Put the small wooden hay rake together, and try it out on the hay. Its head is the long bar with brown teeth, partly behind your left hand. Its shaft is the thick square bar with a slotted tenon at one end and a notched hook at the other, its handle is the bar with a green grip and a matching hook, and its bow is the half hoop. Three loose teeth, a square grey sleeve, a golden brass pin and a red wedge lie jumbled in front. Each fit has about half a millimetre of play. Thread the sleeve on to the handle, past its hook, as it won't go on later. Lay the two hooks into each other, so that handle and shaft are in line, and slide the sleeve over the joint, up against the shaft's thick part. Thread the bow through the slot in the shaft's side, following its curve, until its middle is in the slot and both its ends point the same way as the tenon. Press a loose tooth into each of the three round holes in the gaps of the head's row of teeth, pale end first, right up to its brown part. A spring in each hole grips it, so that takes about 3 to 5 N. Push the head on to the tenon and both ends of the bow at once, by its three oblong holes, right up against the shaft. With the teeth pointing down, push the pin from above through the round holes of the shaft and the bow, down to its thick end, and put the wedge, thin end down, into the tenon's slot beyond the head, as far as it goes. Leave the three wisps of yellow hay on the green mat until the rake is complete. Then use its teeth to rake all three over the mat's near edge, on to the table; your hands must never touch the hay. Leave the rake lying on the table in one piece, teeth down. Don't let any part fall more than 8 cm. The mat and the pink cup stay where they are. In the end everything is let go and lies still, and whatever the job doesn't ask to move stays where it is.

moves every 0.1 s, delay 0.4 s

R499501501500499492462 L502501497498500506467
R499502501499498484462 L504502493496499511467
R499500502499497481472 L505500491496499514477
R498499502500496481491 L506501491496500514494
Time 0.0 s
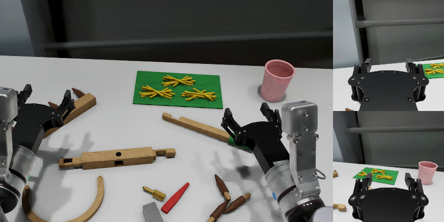C545 R540614368475502597403498475066e580605227 L450613375511495599401495511066e437607229

R498499503500496481500 L505501491496500514500
R498499502500496481500 L506501491496500513500
R497499502500495481500 L506501491496500513500
R497500502500495481500 L506501491496500514500
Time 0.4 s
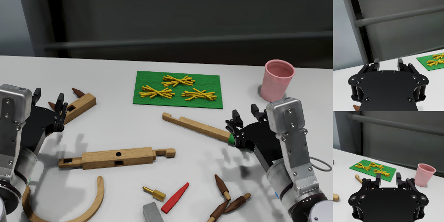C545 R540615368473509596406518472029e583604228 L451613373510502599402481510035e436607227

R498499502500494481500 L506501491495501514500
R497499502500494481500 L506501491495501514500
R498500503500494481500 L506501491496502514500
R497500502500493482500 L507501490496502513500
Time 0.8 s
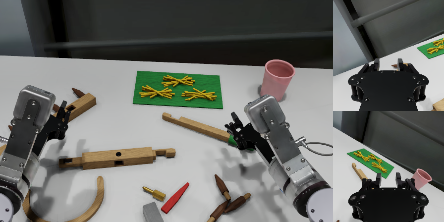C545 R540616369471519594418546466029e591602233 L453614369507511599409460511035e432606225

R498500502500493482500 L506502491495502513500
R498500502501492482500 L507501491495502513500
R497500502501492482500 L506501491495503514500
R498501503500492482500 L507500492495503514500
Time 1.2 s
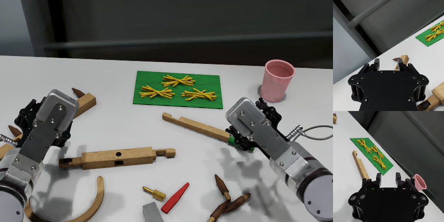C545 R539617370470527591434563460029e597599238 L454615366506518598417446515035e428605224

R498500503500491482500 L506500492495503513500
R499500503501491482500 L507499492495504513500
R499500502501491482500 L506500492495504513500
R498501502501490483500 L506500492496504513500
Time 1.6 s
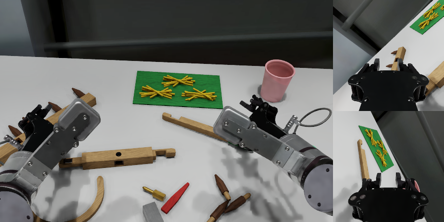C545 R538618370468535588457578454029e603594244 L456617363504527596429433522035e424603225

R499501503501490483500 L506500492495504513500
R500502503501490483500 L506501492495505513500
R499501503501489483500 L507499493495505513500
R499501503501489483500 L506501492495505513500
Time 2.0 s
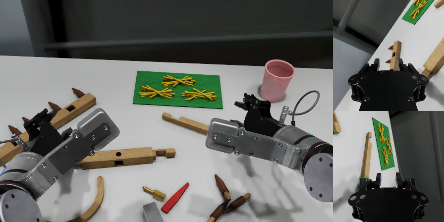C545 R538619370466543584485585450029e608589251 L458617359502535594444423530035e418601227

R500501503501489484500 L506499493495505513500
R500502503500489484500 L505501492495505513500
R500502503501488484500 L506499493495506512500
R499501504501488485500 L505501492494506512500
